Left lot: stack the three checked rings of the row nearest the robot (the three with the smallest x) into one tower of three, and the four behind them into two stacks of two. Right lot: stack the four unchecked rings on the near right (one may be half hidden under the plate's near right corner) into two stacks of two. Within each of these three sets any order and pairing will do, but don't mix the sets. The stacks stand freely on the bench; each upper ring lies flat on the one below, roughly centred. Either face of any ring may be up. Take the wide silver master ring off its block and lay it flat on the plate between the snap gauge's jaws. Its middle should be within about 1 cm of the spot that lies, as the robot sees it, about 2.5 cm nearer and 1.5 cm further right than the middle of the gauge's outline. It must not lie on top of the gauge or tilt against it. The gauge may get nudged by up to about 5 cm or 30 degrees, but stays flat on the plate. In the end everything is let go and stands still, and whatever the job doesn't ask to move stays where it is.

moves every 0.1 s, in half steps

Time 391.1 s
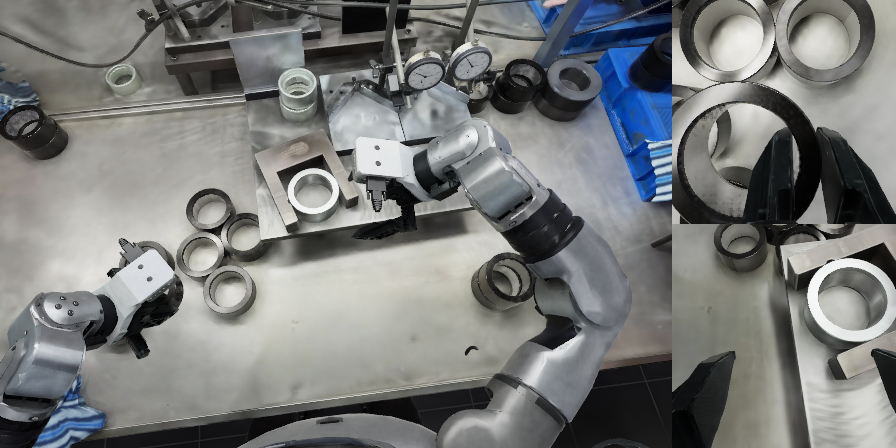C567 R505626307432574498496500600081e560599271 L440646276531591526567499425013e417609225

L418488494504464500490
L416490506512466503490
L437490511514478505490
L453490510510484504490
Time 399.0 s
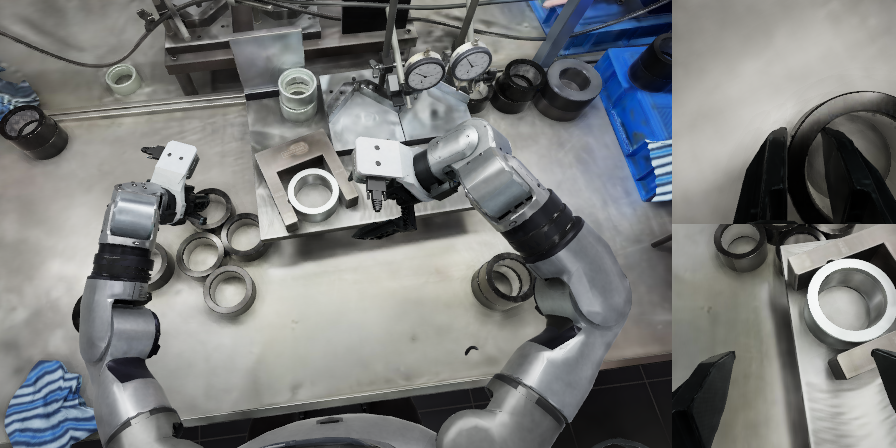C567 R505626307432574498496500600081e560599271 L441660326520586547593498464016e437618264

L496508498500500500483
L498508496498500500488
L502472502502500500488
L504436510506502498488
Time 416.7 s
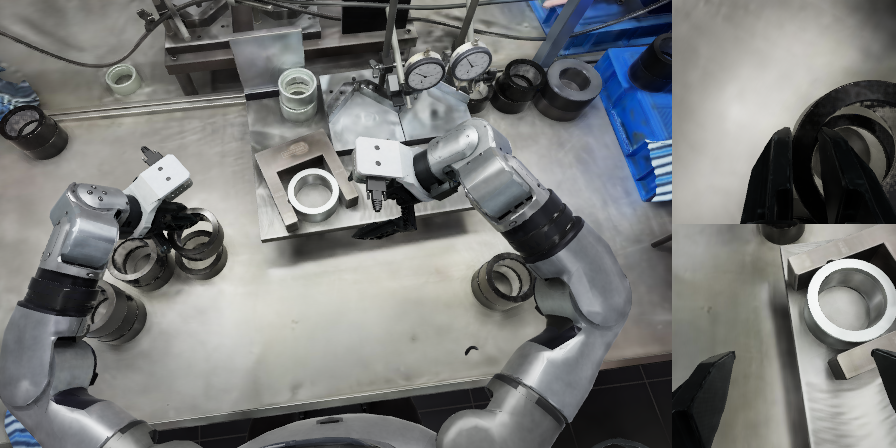C567 R505626307432574498496500600081e560599271 L444647312539587531563500422014e426610254

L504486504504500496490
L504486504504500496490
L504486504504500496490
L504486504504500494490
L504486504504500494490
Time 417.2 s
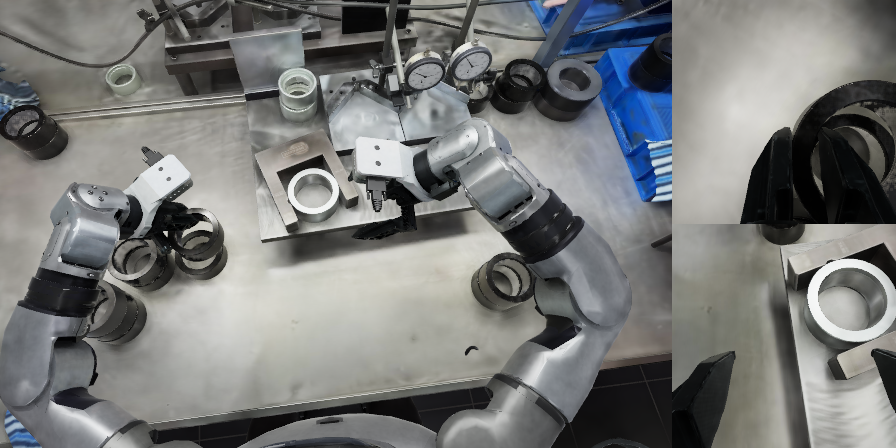C567 R505626307432574498496500600081e560599271 L444647312539587531563500422014e426610254

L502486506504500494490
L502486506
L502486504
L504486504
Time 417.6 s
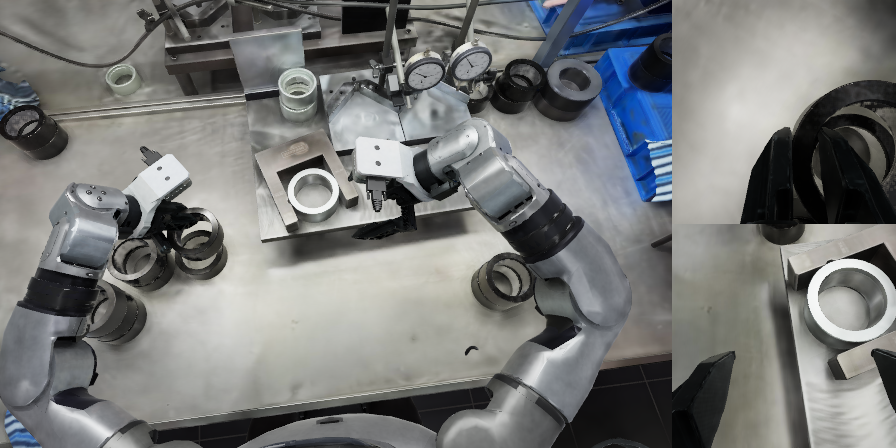C567 R505626307432574498496500600081e560599271 L444647312539587532563500423014e426610253

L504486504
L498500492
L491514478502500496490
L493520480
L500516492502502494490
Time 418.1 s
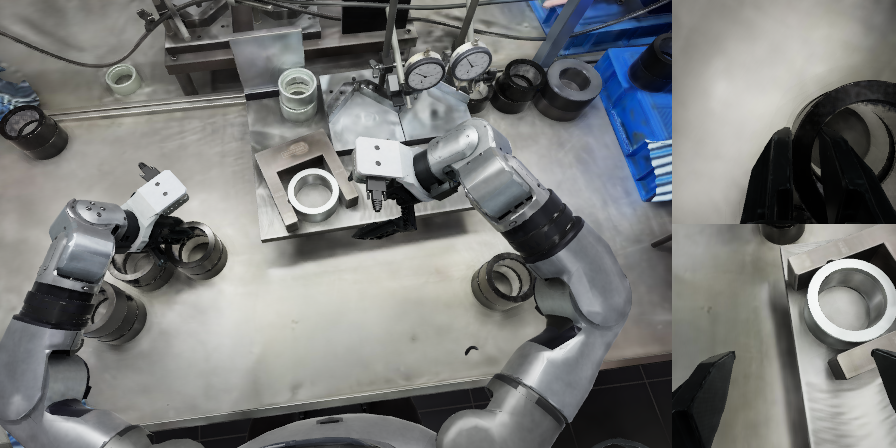C567 R505626307432574498496500600081e560599271 L442652308539587530564498423014e424612250

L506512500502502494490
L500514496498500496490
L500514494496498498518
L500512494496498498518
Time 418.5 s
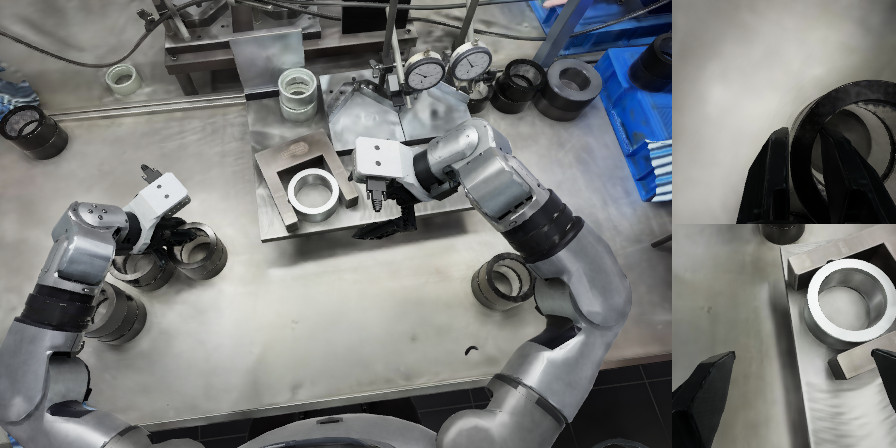C567 R505626307432574498496500600081e560599271 L442653308540587530563498422023e424612250

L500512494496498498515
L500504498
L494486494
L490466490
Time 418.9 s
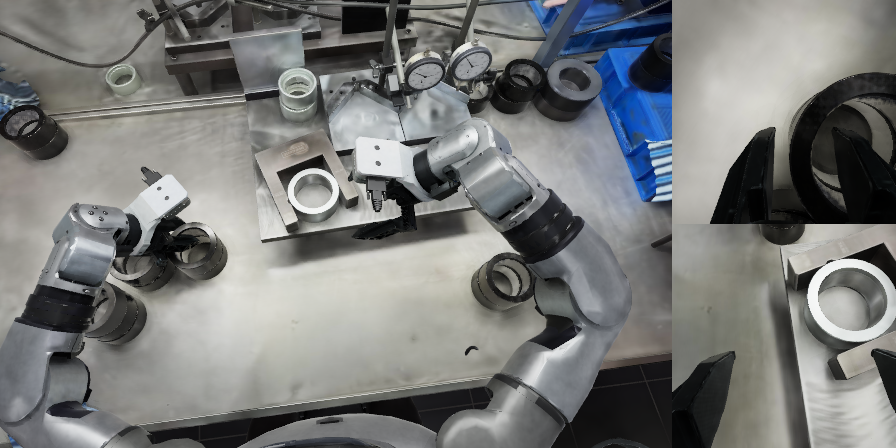C567 R505626307432574498496500600081e560599271 L441652307539587530563498423031e423612249

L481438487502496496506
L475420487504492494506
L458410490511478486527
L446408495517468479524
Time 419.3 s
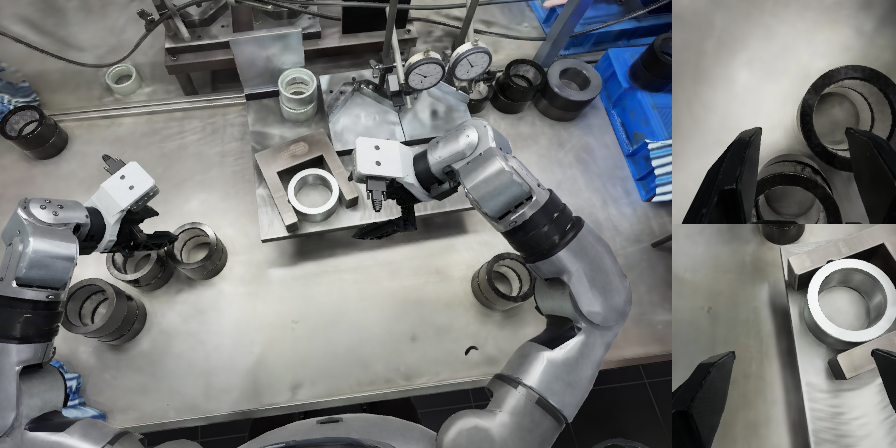C567 R505626307432574498496500600081e560599271 L435639305539585536569499427053e422606246

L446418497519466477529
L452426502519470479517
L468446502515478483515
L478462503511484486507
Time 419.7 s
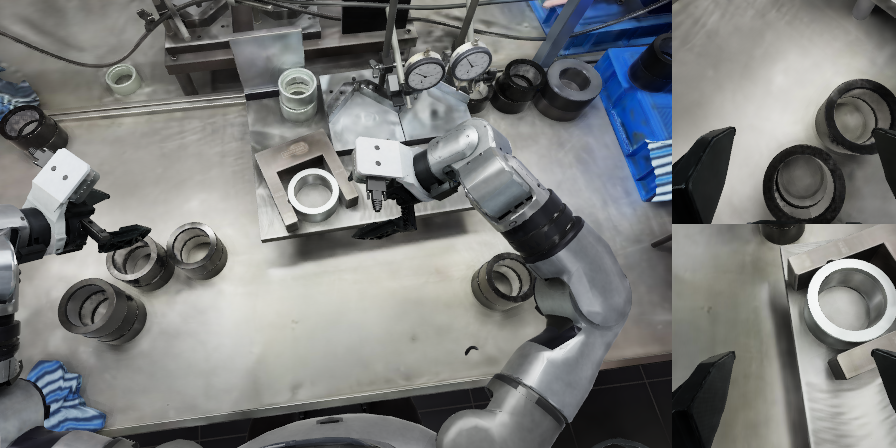C567 R505626307432574498496500600081e560599271 L428628306540577550579499439080e420603242

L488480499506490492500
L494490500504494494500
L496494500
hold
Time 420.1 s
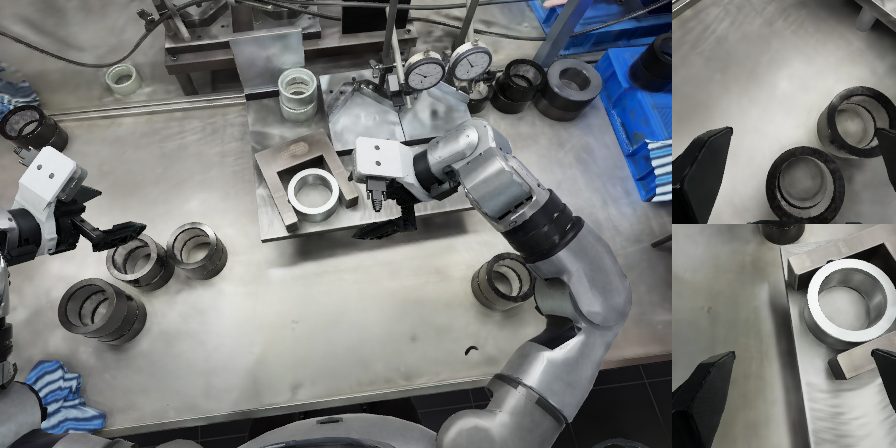C567 R505626307432574498496500600081e560599271 L427626306540575553581498441082e420603241

hold
hold
hold
hold
hold
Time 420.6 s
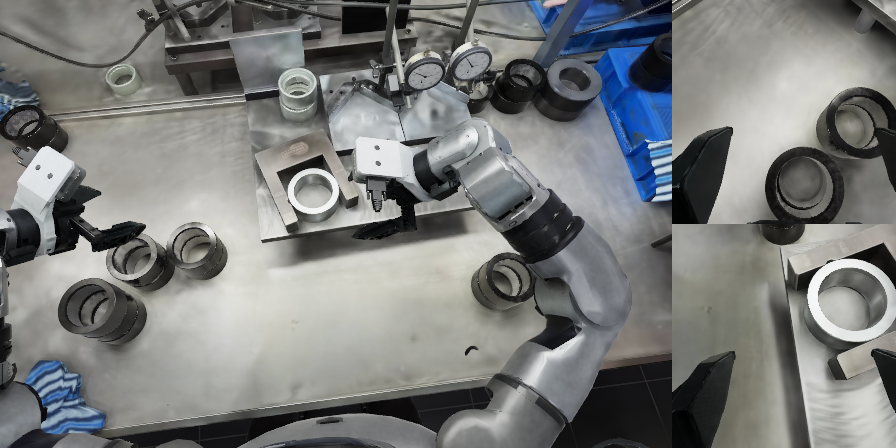C567 R505626307432574498496500600081e560599271 L427626306541574553581498441082e420603241

hold
hold
hold
hold
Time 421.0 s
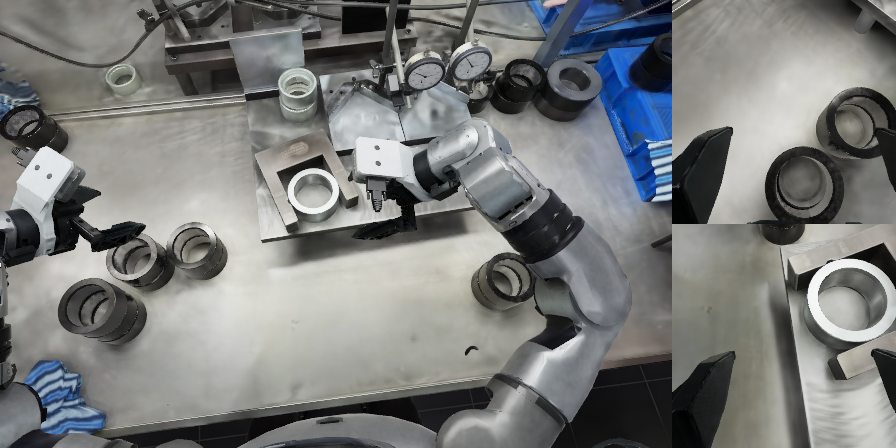C567 R505626307432574498496500600081e560599271 L427626306541574553581497442082e420603241

hold
hold
hold
hold
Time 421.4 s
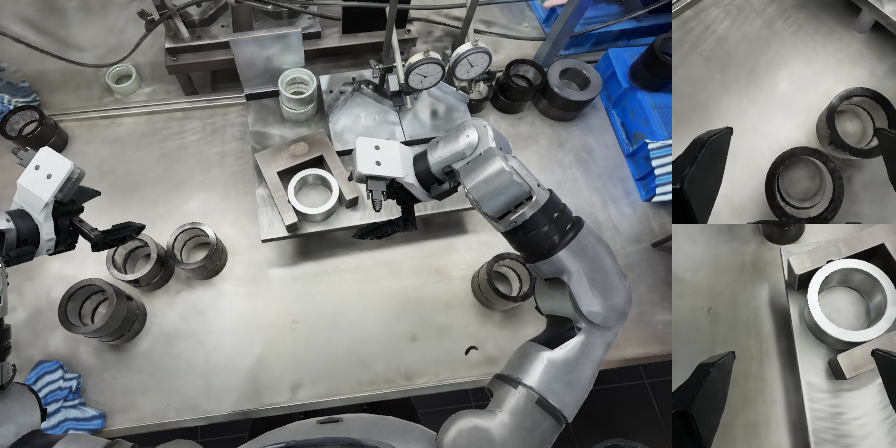C567 R505626307432574498496500600081e560599271 L427626306541574553581497442082e420603241

done
